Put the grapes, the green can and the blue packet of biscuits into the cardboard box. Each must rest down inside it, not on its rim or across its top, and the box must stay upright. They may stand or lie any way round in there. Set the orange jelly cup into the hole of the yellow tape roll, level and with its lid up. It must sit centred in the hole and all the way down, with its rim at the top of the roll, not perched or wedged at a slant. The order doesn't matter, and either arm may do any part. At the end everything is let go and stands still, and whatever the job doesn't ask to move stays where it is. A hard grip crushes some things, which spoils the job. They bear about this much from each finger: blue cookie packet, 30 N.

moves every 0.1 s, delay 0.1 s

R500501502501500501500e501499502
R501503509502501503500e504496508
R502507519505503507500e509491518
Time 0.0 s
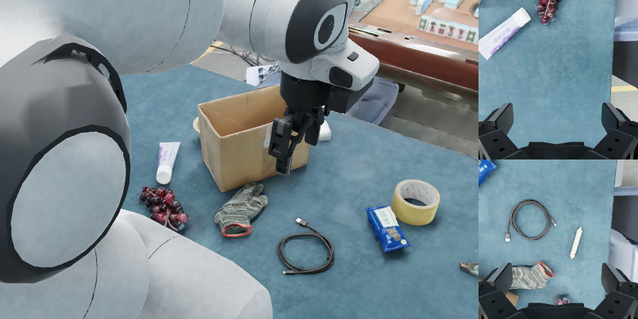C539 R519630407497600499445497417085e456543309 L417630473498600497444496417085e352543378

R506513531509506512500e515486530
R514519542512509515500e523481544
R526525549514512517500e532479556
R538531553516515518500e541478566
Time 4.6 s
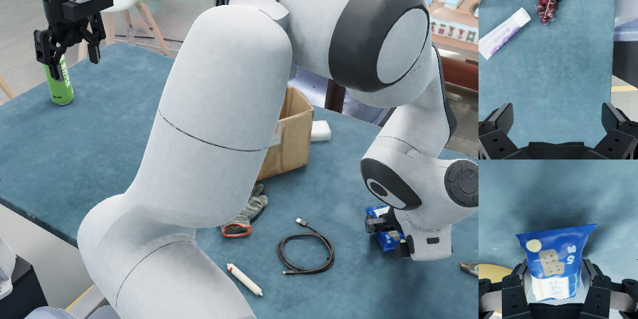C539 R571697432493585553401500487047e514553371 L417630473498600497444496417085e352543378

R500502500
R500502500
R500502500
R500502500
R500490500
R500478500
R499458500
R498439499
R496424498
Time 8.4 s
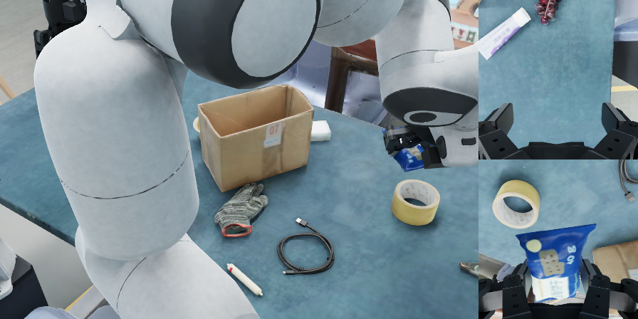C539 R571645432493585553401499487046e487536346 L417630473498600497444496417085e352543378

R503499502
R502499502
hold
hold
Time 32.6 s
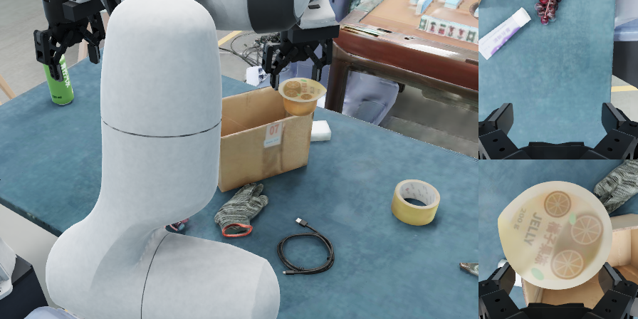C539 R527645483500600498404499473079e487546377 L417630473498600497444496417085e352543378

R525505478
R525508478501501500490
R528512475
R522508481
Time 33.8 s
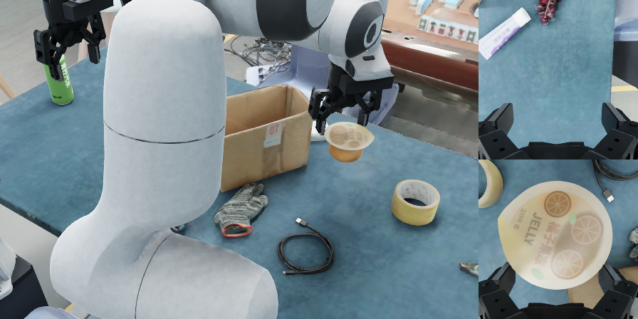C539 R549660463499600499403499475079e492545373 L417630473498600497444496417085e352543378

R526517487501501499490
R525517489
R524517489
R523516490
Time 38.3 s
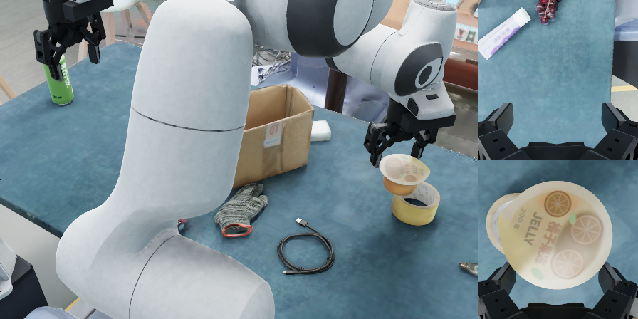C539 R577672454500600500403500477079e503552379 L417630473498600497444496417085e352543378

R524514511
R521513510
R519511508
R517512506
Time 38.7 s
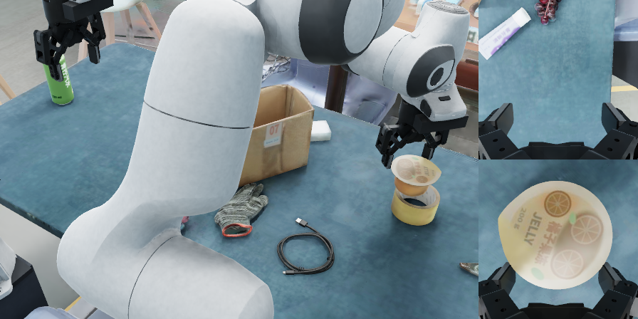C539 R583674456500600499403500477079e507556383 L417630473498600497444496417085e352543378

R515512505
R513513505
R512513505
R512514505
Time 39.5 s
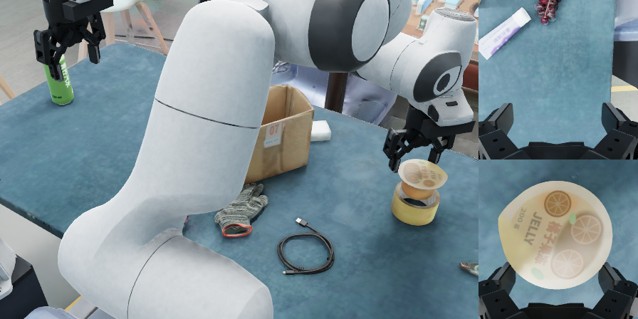C539 R587678457500600499403500477079e509559385 L417630473498600497444496417085e352543378

R505505503
R505505503
R504505502
R503504502
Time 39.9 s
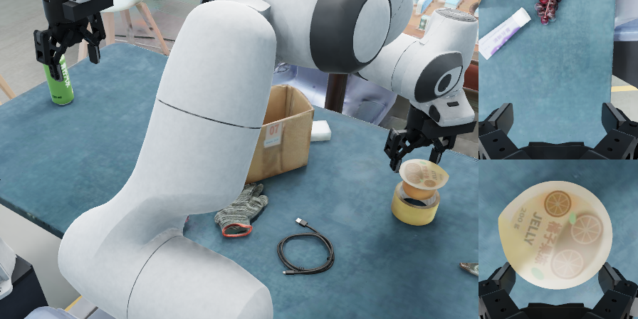C539 R588678457500600499403500476079e510560386 L417630473498600497444496417085e352543378

R501503502
R500501501
hold
hold
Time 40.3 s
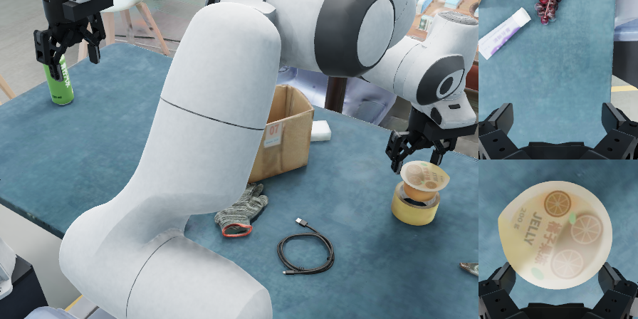C539 R589679457500600499403499476079e511561386 L417630473498600497444496417085e352543378

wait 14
R499504499
R500510499
R500515500
R501520501
R502524502
R504526504
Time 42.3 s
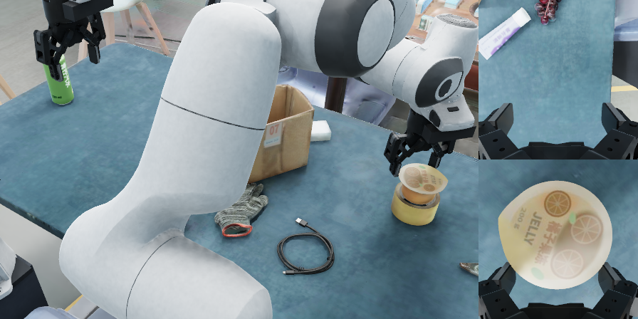C539 R588681457499600498403498477079e511562387 L417630473498600497444496417085e352543378

R505527505
R506527506
R506522507
R506516507502500498490
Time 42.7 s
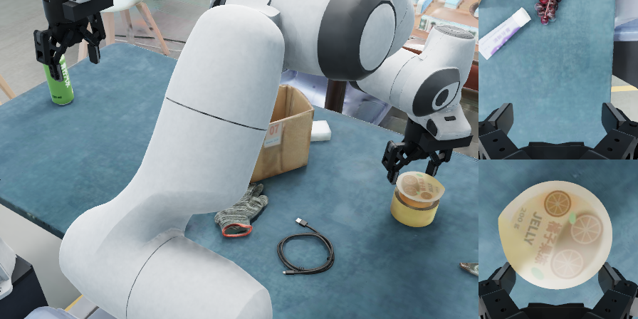C539 R587686456498600498403498477079e512563388 L417630473498600497444496417085e352543378

R506512508503500498514
R506510508503500498506
R506509508503500498506
R506509507
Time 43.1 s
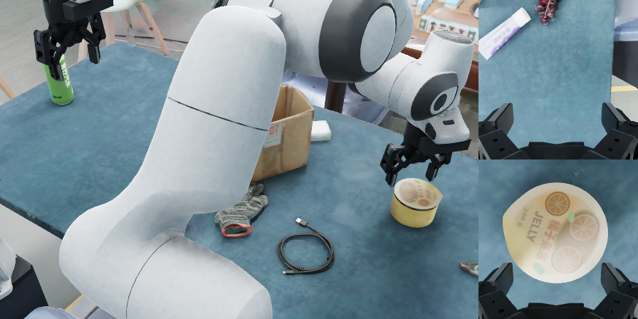C539 R587688456498600498403498477085e513564389 L417630473498600497444496417085e352543378

R504505510
R503500514
R502491514
R502482514
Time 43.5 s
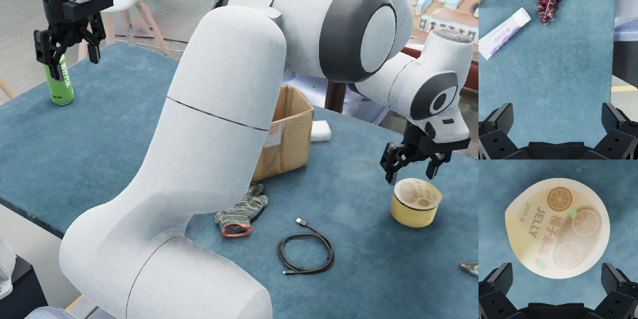C539 R588687458499600499403499477085e513564388 L417630473498600497444496417085e352543378

R501469511
R499458507
R498455505
R497457502
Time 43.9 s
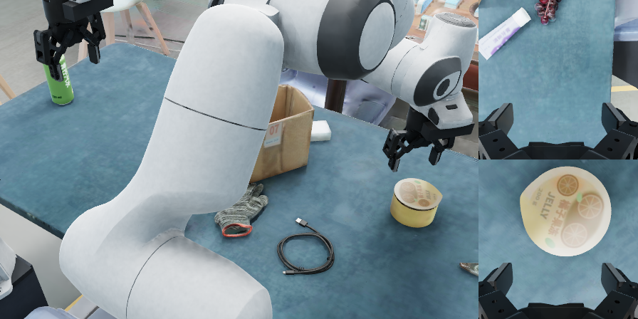C539 R589679461500600502403500476085e512562387 L417630473498600497444496417085e352543378

R498472500
R498486498496501500500
R499498496496501499500
R500504496496501499500
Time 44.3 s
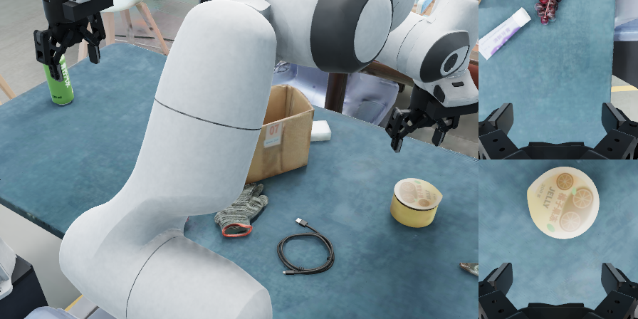C539 R588669462499600503403499476085e510559384 L417630473498600497444496417085e352543378

R501505497496501499500
R501505497496501499500
R501504497496501498500
R502504499497501498500
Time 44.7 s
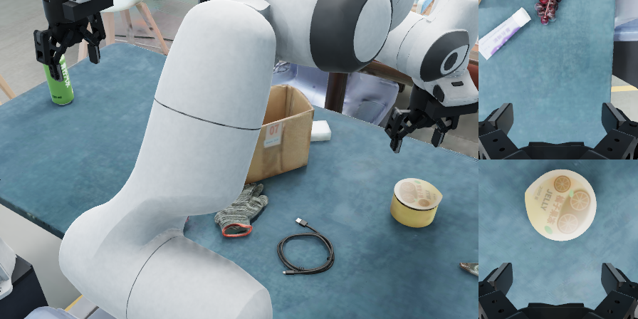C539 R587669462498600501403499476085e509559384 L417630473498600497444496417085e352543378

R502503501
R502501501
R503500501
R503499501
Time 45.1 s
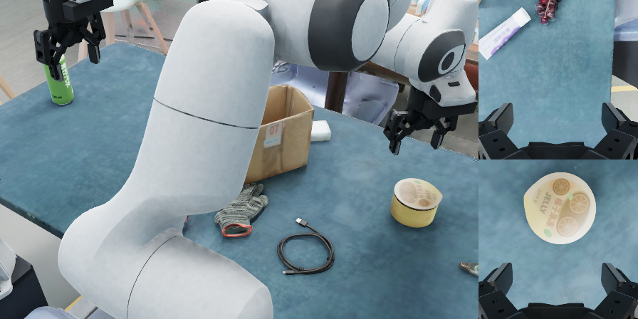C539 R587670461500600499403500477085e509559385 L417630473498600497444496417085e352543378

R502499501
hold
hold
hold
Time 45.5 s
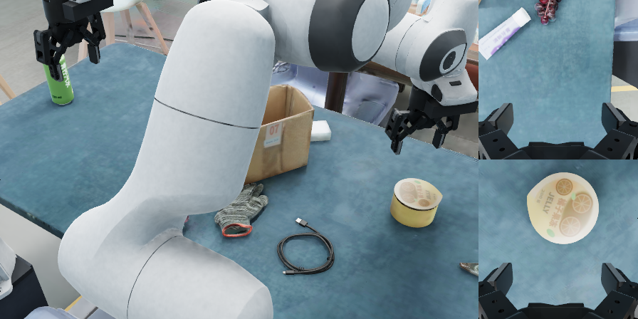C539 R588670462500600499403500477085e509559385 L417630473498600497444496417085e352543378

hold
L502502500500500501500e500499503
L507508498501502504500e501496511
L516517496502504509500e503491524
L528528493505506514500e508486538
L541539490508509518500e517481552
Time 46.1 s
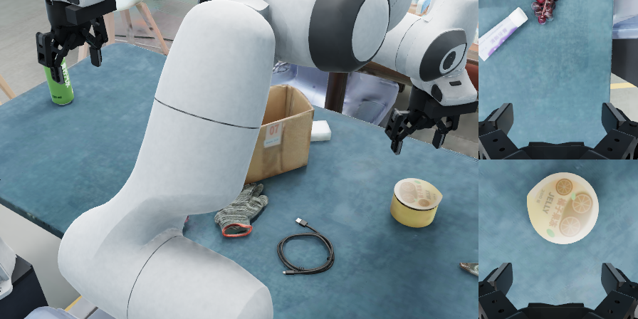C539 R588670462500600499403500477085e509559385 L418632472494600497442494419085e352542381

L553548485512512520500e529479561
L562555478515516520500e542480564
L568560470518519518500e555483562
L571562461519521514500e566488555
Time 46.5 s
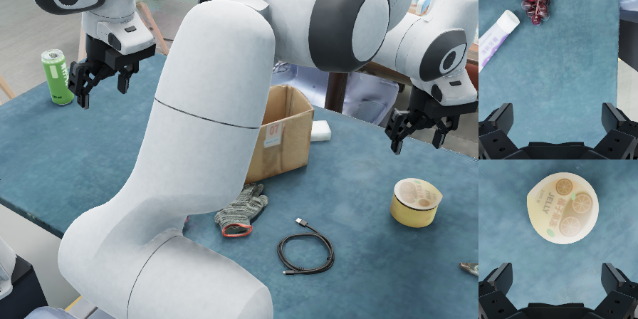C539 R588670462500600499403500477085e509559385 L431644466475596511433491426085e357537394

L570562452519523510500e573493544
L566560445518524507500e576499532
L559556443516523504500e574503520
L550550446513521501500e568507511
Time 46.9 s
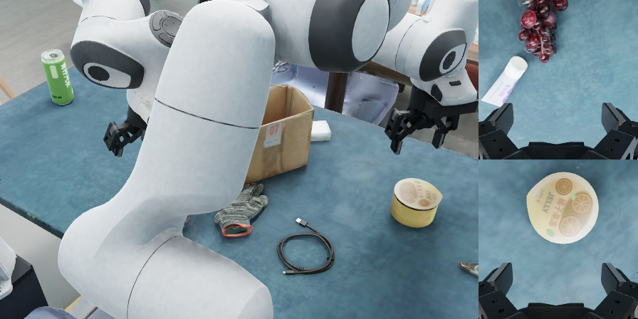C539 R588670462500600499403500477085e509559385 L448662450470589535418495443085e372535406

L541542454510517499500e557508505
L530530469506512499500e543507502
L521517484504506498500e528505502
L516508496502503498500
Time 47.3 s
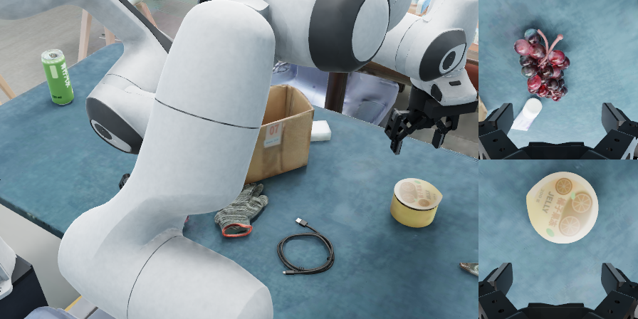C539 R588670462500600499403500477085e509559385 L456673435476584549409498459085e386536408

L514503501
L512501502
L511502501
L510502501
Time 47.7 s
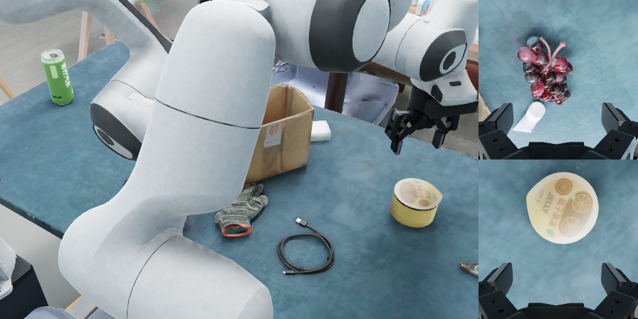C539 R588670462500600499403500477085e509559385 L457674435477584550408498460085e389537408

L509503500
L506503500
L504503499
L502502499
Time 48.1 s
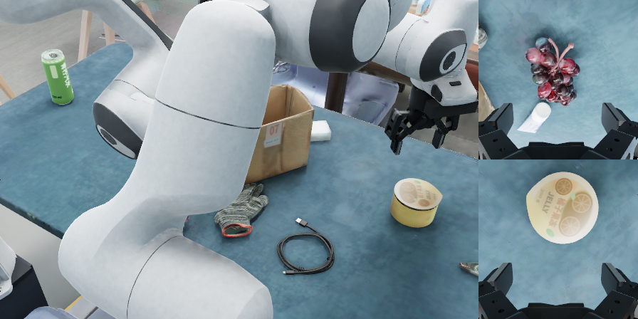C539 R588670462500600499403500477085e509559385 L460675435478584550408500460085e390537408

hold
hold
hold
hold
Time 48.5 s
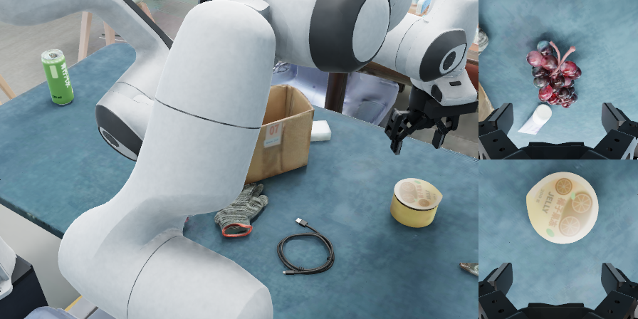C539 R588670462500600499403500477085e509559385 L460675435478584550408500460085e391537408

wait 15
L498500500
L498500500
L496513505500498500500
L495526509500496500500
L494540513500494500500
L494552514499493501500
L497545510498494501500
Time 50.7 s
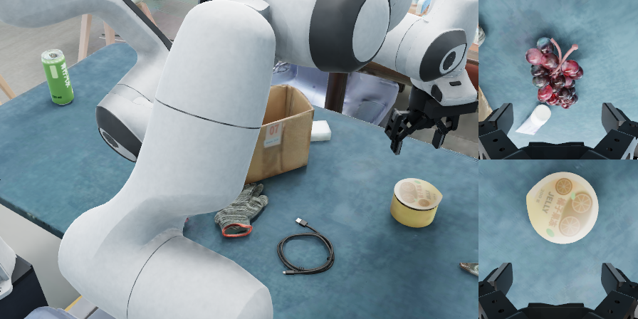C539 R588670462500600499403500477085e509559385 L459679438478583551409501458085e393538409

L499541508498495501500
L503536506499497500500
L506533506
L507534505
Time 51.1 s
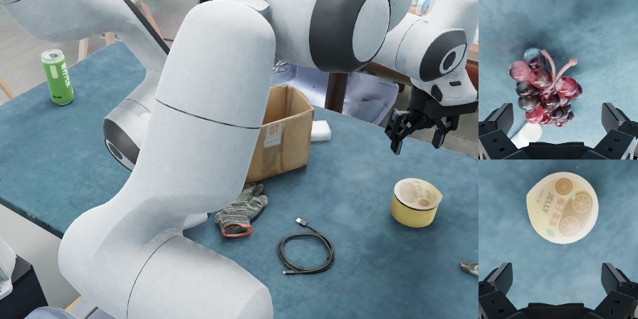C539 R588670462500600499403500477085e509559385 L456689440475584549411500455085e402541412

L506527504
L507521503
L507515502499498500460
L508511502499498499460
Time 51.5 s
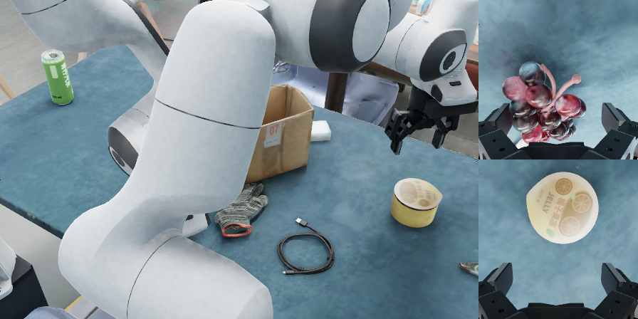C539 R588670462500600499403500477085e509559385 L456694441475583549411500455083e407543413

L507509502499499499460
L506509502500499499460
L505509501500499499462
L504509501499498500471
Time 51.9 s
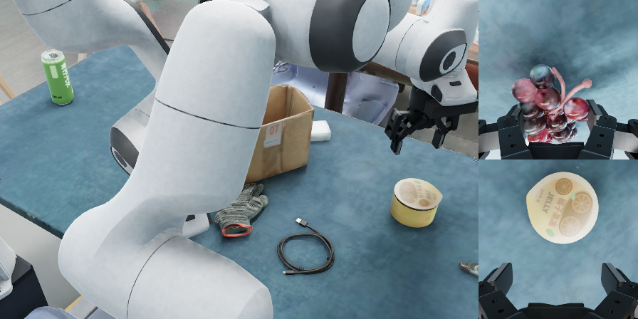C539 R588670462500600499403500477085e509559385 L457695441475584549411500455054e408544413

L504510501499498500473
L504510501499498500473
L504496501499498500473
L504482501
L508461506
L511441510
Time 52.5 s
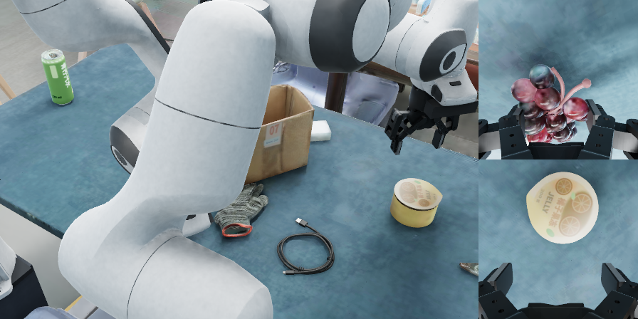C539 R588670462500600499403500477085e509559385 L457693441475584549411501454053e406543413

L518429518
L523424524
L526425527
L526429528
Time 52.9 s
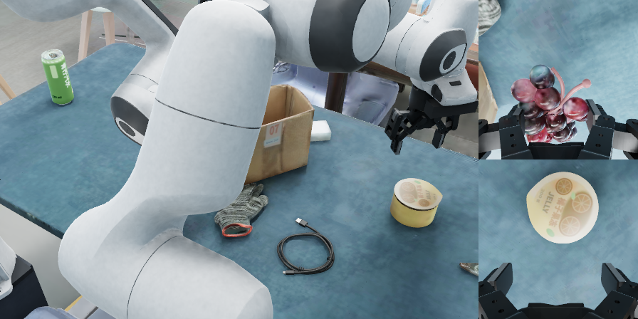C539 R588670462500600499403500477085e509559385 L463675447476584549411502454053e395538411

L526433527
L526437527498500502490
L524446523498500503490
L521454520497500503490
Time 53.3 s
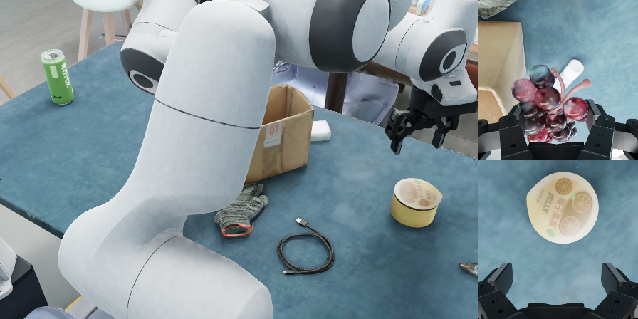C539 R588670462500600499403500477085e509559385 L471654456477583550411503454053e386536410

L514472511497499503490
L508487505497499503490
L502497500497499503490
L500502498497499503490
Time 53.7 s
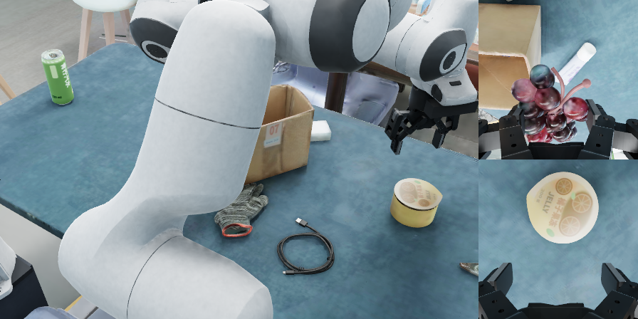C539 R588670462500600499403500477085e509559385 L476644460478583551411504454053e385536410

L500503498497499503490
L500503498497499503490
L501502499497500503490
L503501500
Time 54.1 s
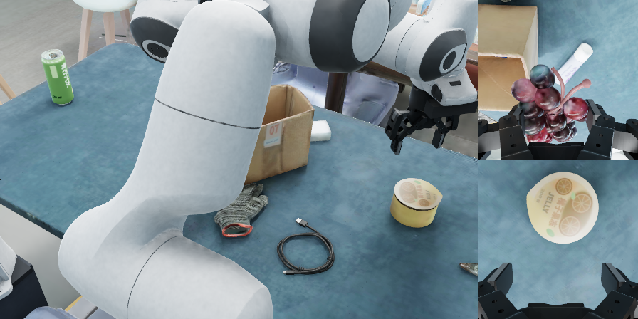C539 R588670462500600499403500477085e509559385 L475644459476584549411502454053e385536410

L503501500
L503501500
hold
hold
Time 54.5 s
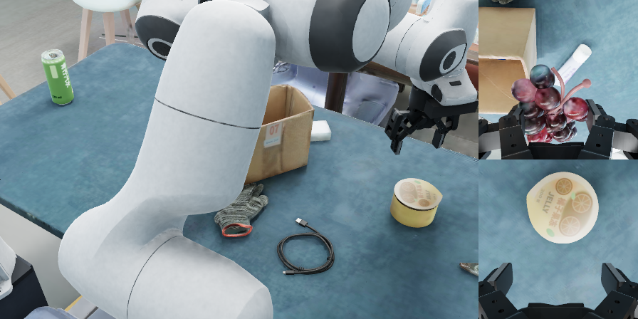C539 R588670462500600499403500477085e509559385 L476645460475584548411500454053e387536411

hold
hold
hold
hold
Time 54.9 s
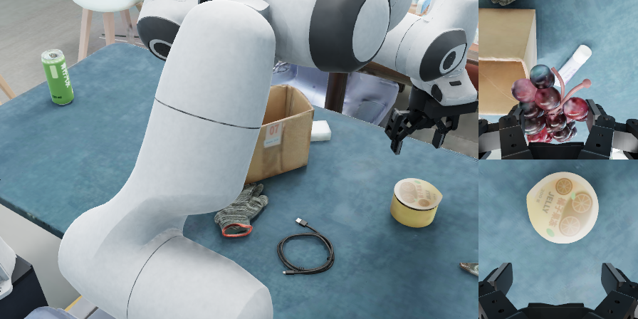C539 R588670462500600499403500477085e509559385 L476645460475584548411500454053e387537411

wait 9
L500499501500499499490e499500500
L502499503498496499490e503501501
L506499507494492498490e508502504
L511499512490488497490e515504508
L518499518486485496490e522506514
L525500523482483495490e529509521
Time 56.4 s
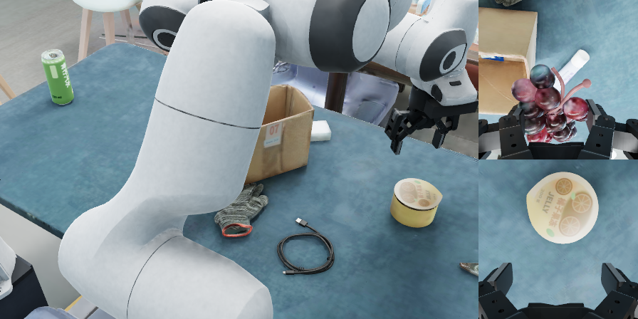C539 R588670462500600499403500477085e509559385 L476643460474588541415499447053e388537412

L532500527479482494490e532511529
L537499530476482492490e533514537
L541496531474482489490e529515545
L543491533472482486490e523516550
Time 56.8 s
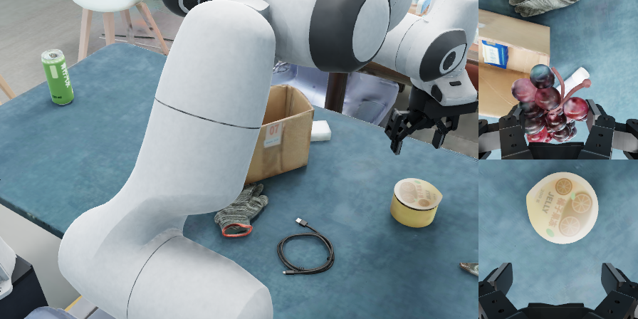C539 R588670462500600499403500477085e509559385 L483641467476595518426494433053e392538417

L543484535473483484490e516517552
L540479535475486483490e510516551
L536477532478488483490e505515546
L530479527482491485490e502514539
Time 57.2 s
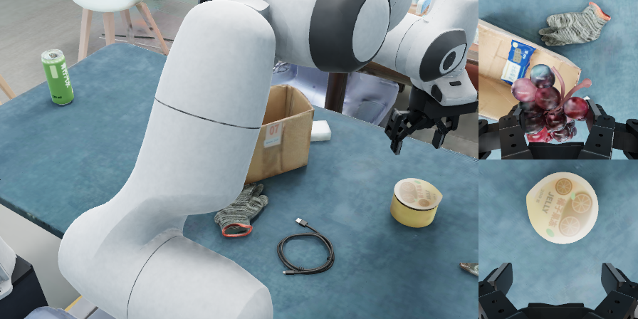C539 R588670462500600499403500477085e509559385 L492635476492599490438487423053e395541428

L522485519487494490490e502511530
L515493511492497494490e503509521
L511500504495500497490
L508504500496501499490
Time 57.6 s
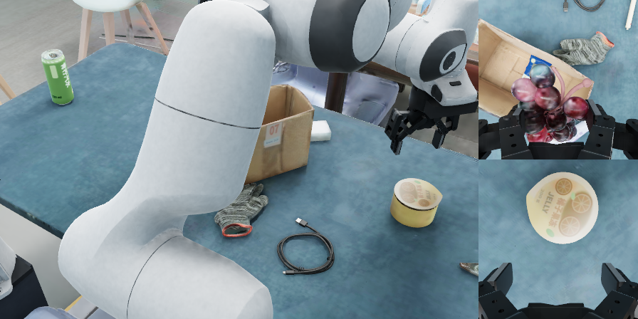C539 R588670462500600499403500477085e509559385 L497629482504598479442485420053e395543435

L506505500497501500490
L504505502
L503504503
L503504504
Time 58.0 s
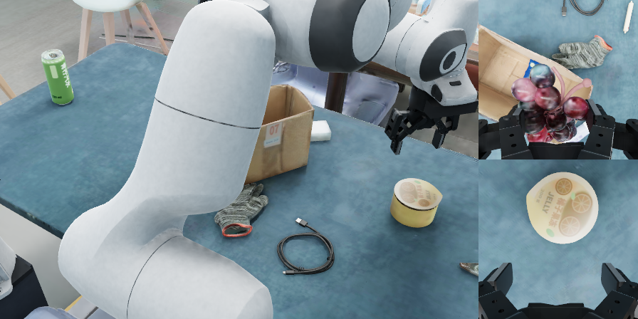C539 R588670462500600499403500477085e509559385 L498629482504597477441484421053e395544436

L502503503
L501502502
hold
hold
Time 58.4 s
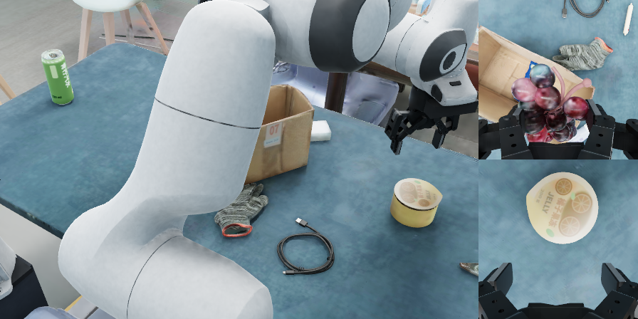C539 R588670462500600499403500477085e509559385 L499631482504597475441482421053e396545438

hold
hold
hold
hold
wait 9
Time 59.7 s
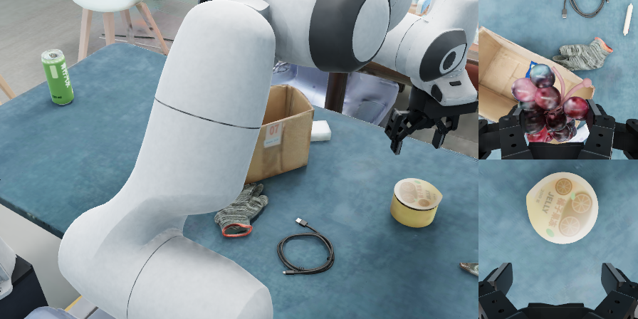C539 R588670462500600499403500477085e509559385 L499630482504597475441482421053e396545438

L499502500
L499502500
L499514499500499500490
L500526498500498500490
L501539499
L503548501
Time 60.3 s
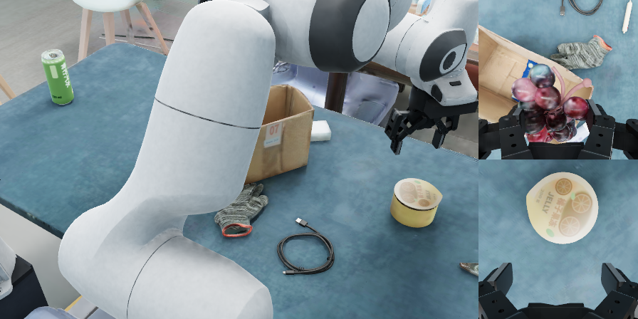C539 R588670462500600499403500477085e509559385 L498633482503597475441482421053e396545438

L505548503501498498490
L507551503500498498490
L508552504500498498490
L508550504
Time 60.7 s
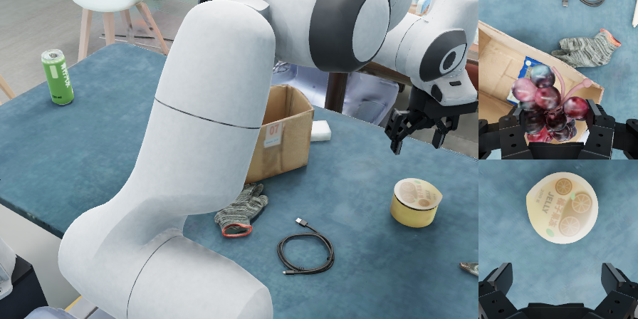C539 R588670462500600499403500477085e509559385 L497646481502597476441482421053e397546440

L508551504
L509551503500498498490
L509545503500497498490
L509541503500497498490
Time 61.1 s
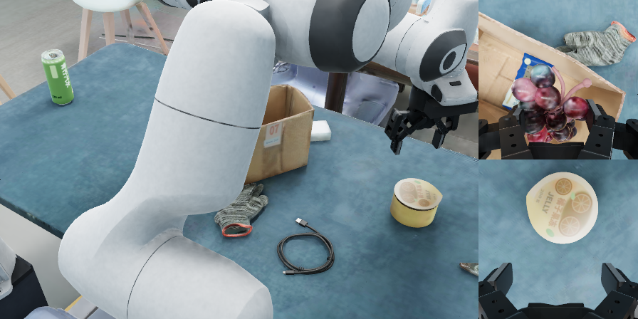C539 R588670462500600499403500477085e509559385 L497660481502597476441482421053e399549445

L509535503500497498490
L509526504501497498490
L509523503501497499490
L509520503501497499490
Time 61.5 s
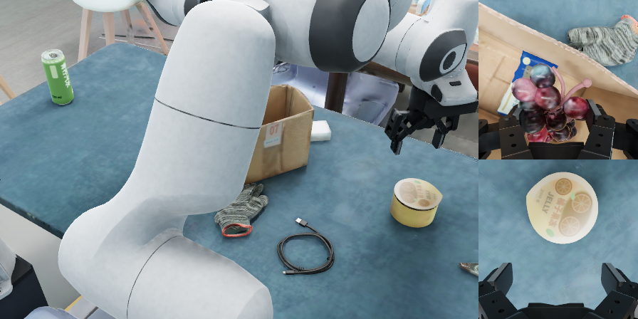C539 R588670462500600499403500477085e509559385 L497669481503597475440482422053e401552448

L509519503501496499490
L509516503501496498490
L508515503501496498490
L508515503500496499490
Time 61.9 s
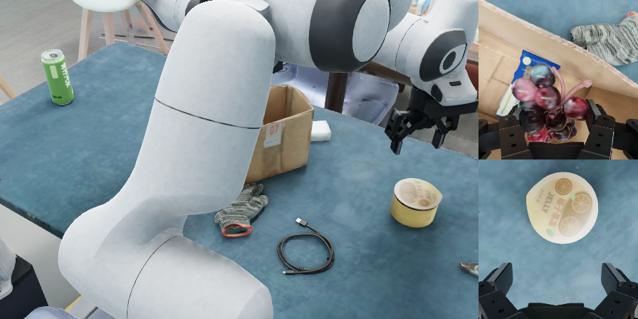C539 R588670462500600499403500477085e509559385 L497672481503597476440482422053e402554449

L508515503500496499490
L508516503501496499490
L509516503501496498490
L509513503501496498490
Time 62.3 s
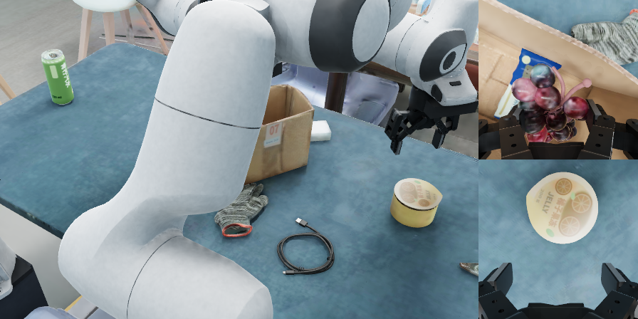C539 R588670462500600499403500477085e509559385 L497674481502597475440482422053e403555450

L508511503500496499490
L508508503500497499490
L508507503501497499490
L508506503501497499490
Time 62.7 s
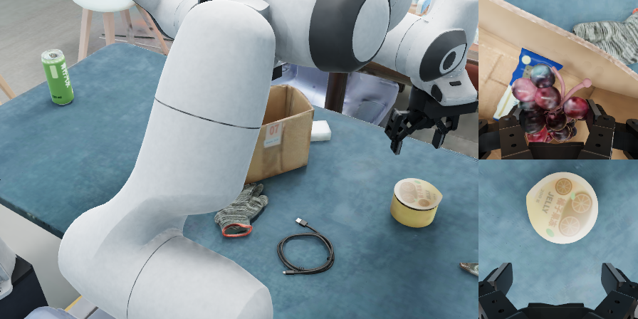C539 R588670462500600499403500477085e509559385 L497676481503597475440482422053e403555451

L508506503501496499490
L508506503500497499490
L506504502
L504502502
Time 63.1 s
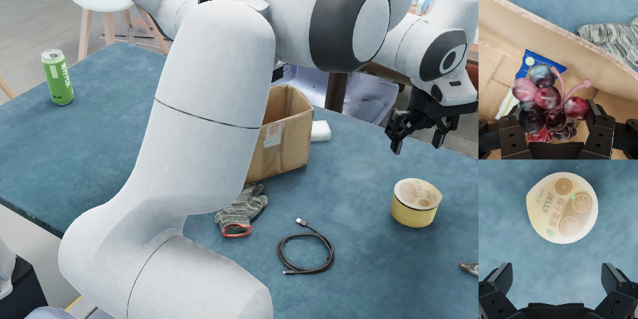C539 R588670462500600499403500477085e509559385 L498677481504597476442483420053e403556451

L504500503
L503499502
L502499502
hold
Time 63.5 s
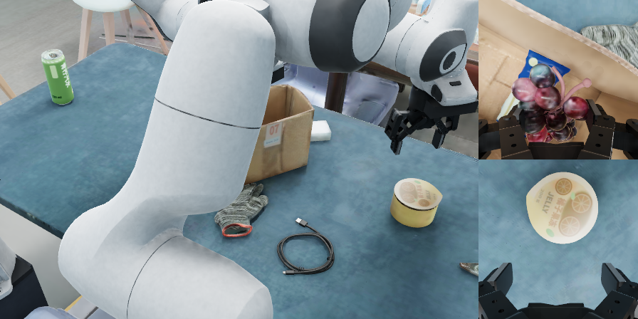C539 R588670462500600499403500477085e509559385 L499678482504597476443483420053e404556452

hold
hold
hold
hold
L499499499500500500522
